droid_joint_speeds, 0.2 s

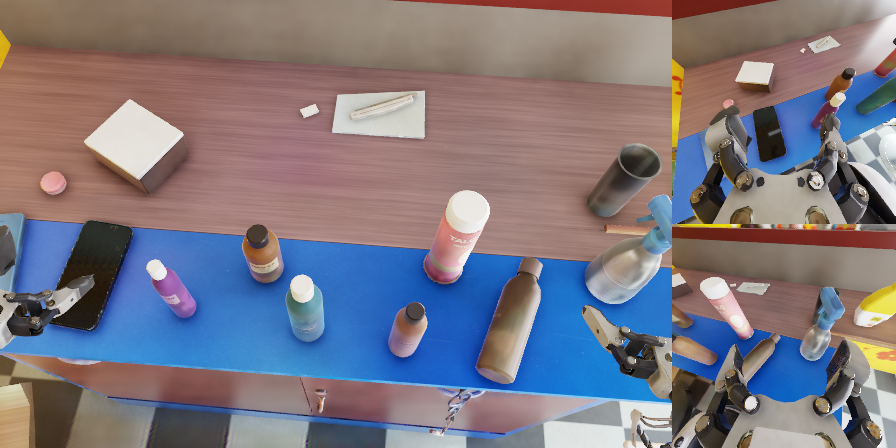R joints -86 -75 121 -126 -48 -26 60, 460 -346 178, 93 27 -26, 27 -96 -1, 120. L joints 84 -81 -121 -127 44 -34 -69, 446 322 183, 87 -35 -34, -38 -93 -1, 100. Camera 222 -26 781, 44 4 -90, 8 -100 0

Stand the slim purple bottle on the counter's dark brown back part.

[0.00, 0.00, 0.00, 0.00, 0.00, 0.00, 0.00, 0.00, 0.18, 0.60, 0.38, -0.02, -0.63, 0.06, -0.44, 0.41]
